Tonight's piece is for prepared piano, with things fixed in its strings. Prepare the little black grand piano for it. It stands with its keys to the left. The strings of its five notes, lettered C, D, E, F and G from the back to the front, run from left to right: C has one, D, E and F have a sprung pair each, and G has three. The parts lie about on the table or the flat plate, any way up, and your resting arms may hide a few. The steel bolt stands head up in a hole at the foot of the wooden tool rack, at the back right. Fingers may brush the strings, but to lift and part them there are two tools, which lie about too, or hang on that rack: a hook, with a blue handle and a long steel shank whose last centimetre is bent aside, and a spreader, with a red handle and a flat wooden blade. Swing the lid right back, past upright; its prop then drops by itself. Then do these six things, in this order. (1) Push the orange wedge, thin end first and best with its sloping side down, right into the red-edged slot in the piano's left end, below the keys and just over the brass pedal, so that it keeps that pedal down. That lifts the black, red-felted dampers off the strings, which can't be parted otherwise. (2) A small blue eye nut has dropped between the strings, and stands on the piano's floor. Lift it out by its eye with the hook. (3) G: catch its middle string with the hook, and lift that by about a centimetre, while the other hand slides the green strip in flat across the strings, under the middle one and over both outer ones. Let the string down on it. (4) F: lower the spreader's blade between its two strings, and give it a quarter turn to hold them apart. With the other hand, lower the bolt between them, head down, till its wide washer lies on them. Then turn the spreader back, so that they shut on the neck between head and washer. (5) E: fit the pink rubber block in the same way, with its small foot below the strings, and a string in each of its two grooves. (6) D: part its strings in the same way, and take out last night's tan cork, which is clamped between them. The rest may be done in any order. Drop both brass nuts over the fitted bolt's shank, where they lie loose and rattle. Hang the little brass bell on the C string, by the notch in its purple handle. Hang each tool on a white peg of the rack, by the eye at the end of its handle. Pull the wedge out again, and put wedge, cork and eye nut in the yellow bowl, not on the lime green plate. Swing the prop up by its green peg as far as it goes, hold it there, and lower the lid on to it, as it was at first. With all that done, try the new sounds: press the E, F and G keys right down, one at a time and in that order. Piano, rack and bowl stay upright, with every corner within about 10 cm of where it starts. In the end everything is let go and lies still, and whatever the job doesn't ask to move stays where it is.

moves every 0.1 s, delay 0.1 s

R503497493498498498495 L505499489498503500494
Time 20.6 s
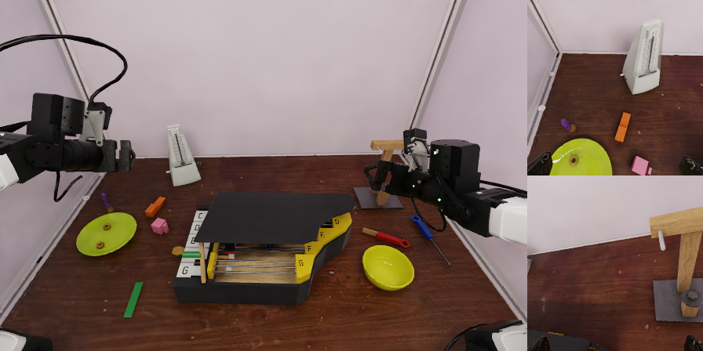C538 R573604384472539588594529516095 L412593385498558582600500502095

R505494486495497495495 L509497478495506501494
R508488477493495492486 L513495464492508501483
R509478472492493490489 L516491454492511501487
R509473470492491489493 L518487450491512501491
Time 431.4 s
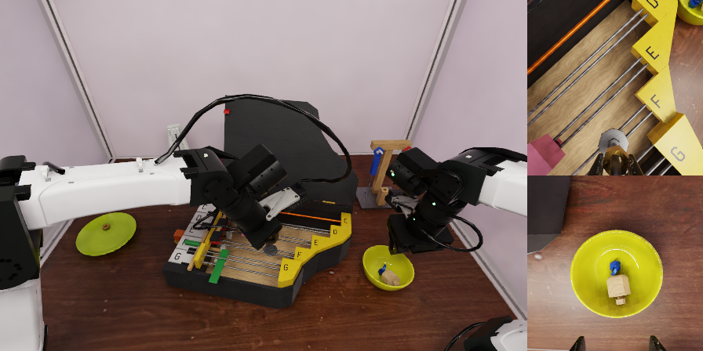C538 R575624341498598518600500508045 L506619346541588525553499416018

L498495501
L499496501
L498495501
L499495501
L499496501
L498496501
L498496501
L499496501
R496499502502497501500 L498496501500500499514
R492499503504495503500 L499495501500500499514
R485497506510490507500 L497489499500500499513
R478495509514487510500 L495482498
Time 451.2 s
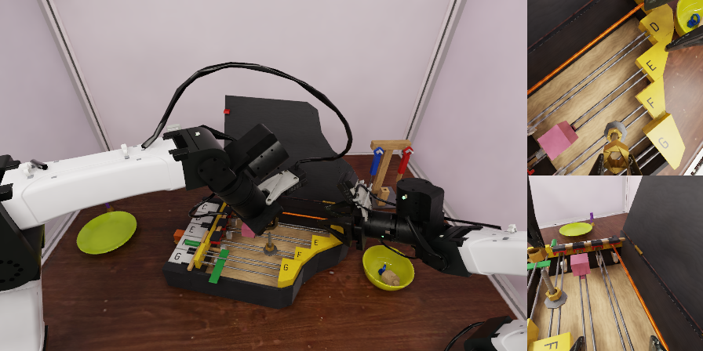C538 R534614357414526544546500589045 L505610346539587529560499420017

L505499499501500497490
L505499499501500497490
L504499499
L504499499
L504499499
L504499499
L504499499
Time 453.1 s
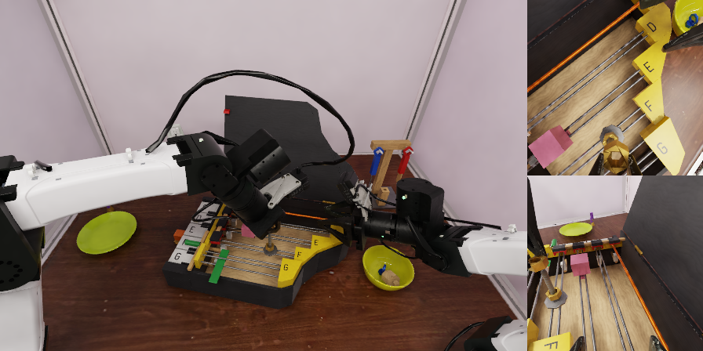C538 R534614357414526544546500589045 L507609346540587529560499420017

L490503503492499511490
L486508500491499512490
L484508500493499510490
L485505502495499508490
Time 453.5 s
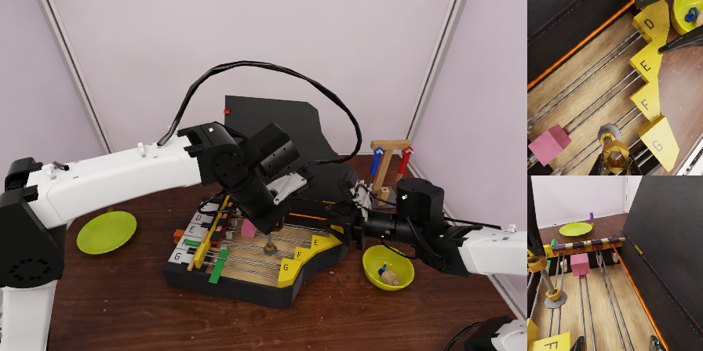C538 R534614357414526544546500589045 L508610346535591524559498419017

L487503503497499505490
L489501504498499504490
L491501505498499503490
L491501505498499503490
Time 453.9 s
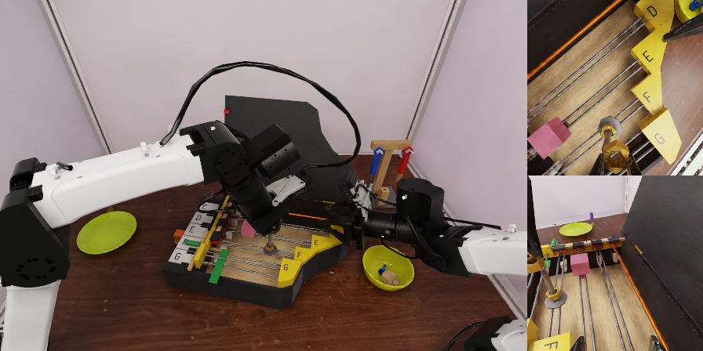C538 R534614357414526544546500589045 L507611345533592522559498419017

L491501505498499503490
L491501505498498503490
L492500505499499503490
L493500505499499503490
L495500504
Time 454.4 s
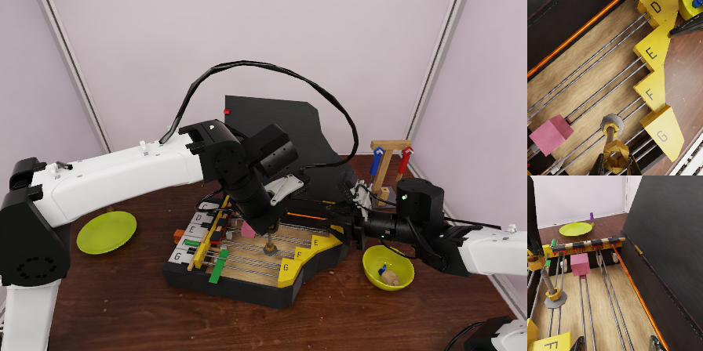C538 R534614357414526544546500589045 L505611346532592522560498420017

L496500504
L496501504
L496501504
L496501504
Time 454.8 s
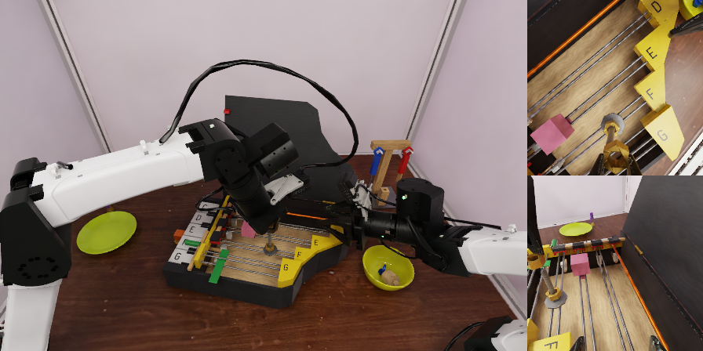C538 R534614357414526544546500589045 L505610346532592522560498420017

L496501504
L496501504
L496501504
L496501504
L496501504
L496500503
L497500502
L498500501
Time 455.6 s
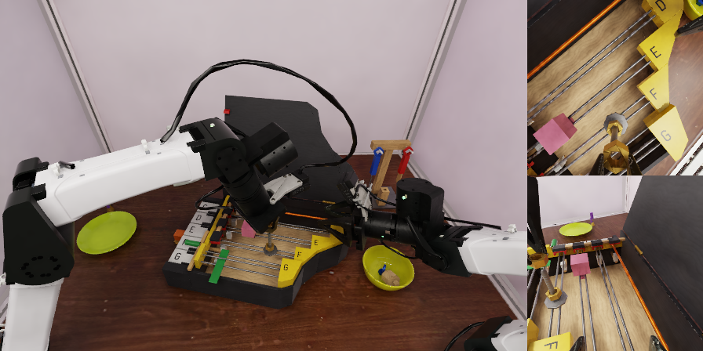C538 R534614357414526544546500589045 L505611346531593521560498420017

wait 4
L498501501
L498504501
L498506501
L498509500
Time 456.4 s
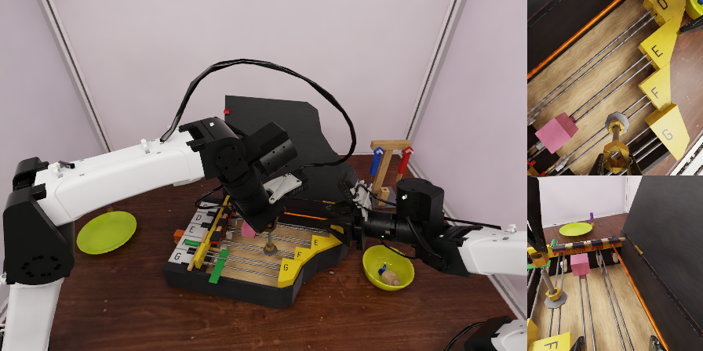C538 R534614357414526544546500589045 L504611347530593521560499420017

L498511498
L500512498
L502509498
L503506498502500497490
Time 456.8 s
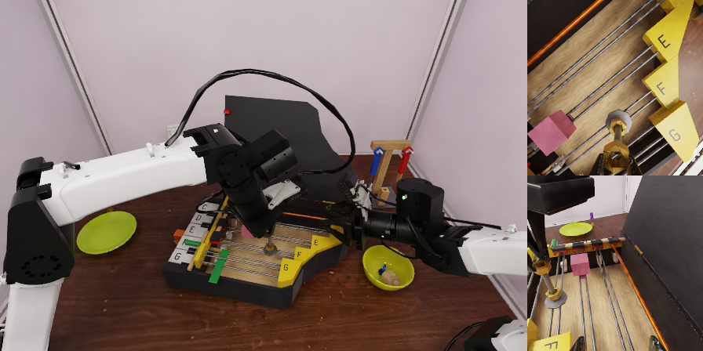C538 R534614357414526544546500589045 L503616346527594520560499420017

L504506498502500496490
L503506497502500496490
L504500497502500496490
L503497498503500496490
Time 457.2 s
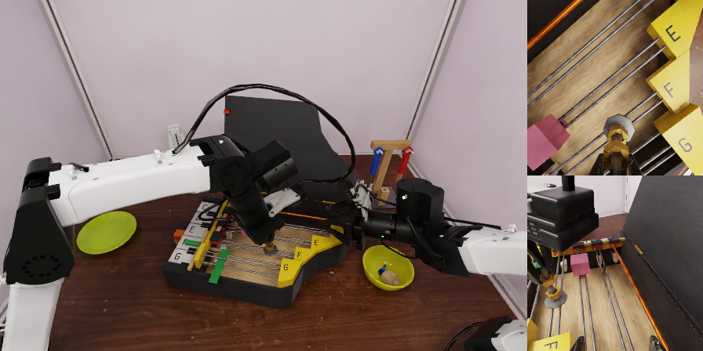C538 R534614357414526544546500589045 L503621346526595519560499420017

L503495498503500496490
L502496498502500496490
L502492498502500496490
L502486499502500495490
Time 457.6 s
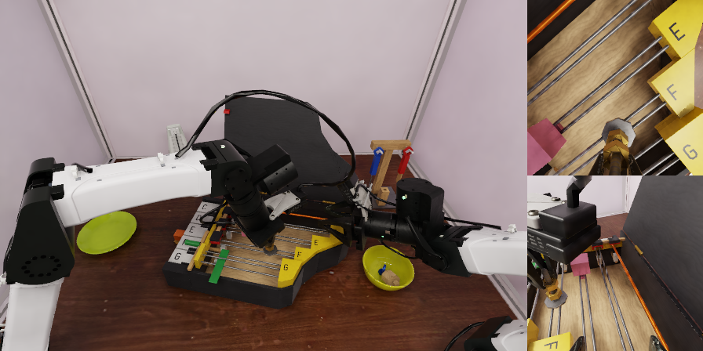C538 R534614357414526544546500589045 L504622346527595519560499420017

L503486498502500496490
L502486498502500496490
L502486498503500496490
L502486498503500496490
L502486498503500496490
L502486498502500496490
L502486498502500496490
L502487499502500496490
L502487499502500496490
L502487499502500496490
L502487499502500496490
L502487499502500496490
L502488499502500496490
L502492499501500497490
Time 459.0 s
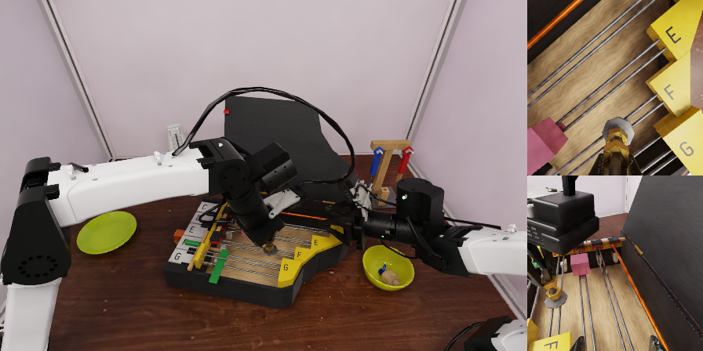C538 R534614357414526544546500589045 L504619346529593520560499420017

hold
L501504499
L501506499
L500506499
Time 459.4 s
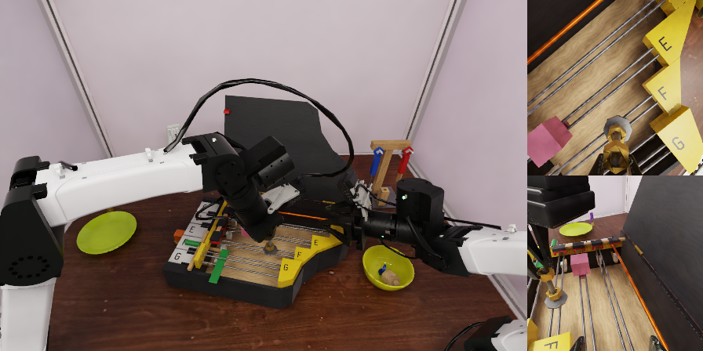C538 R534614357414526544546500589045 L504617346531593521560498420017

L500506500
L501506499
L500506500
L500506500
L500506500
L501506499
L501506499500500501515
L500506500500500501515
L500506500500500501515
L500507499
L500507498
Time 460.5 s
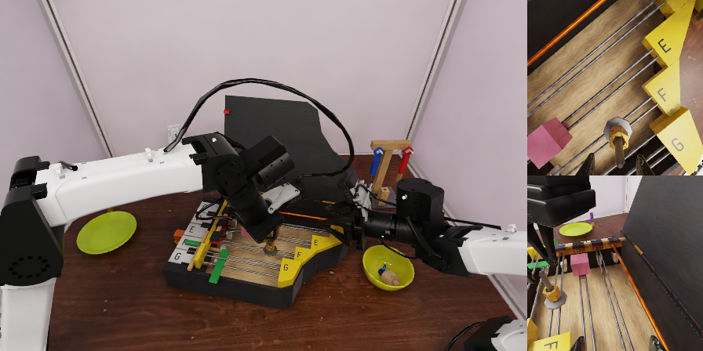C538 R534614357414526544546500589045 L504617347532592522560498420032

L499507498
L498500496
L497494495
L494480493
L491465491
L478466497500496501500
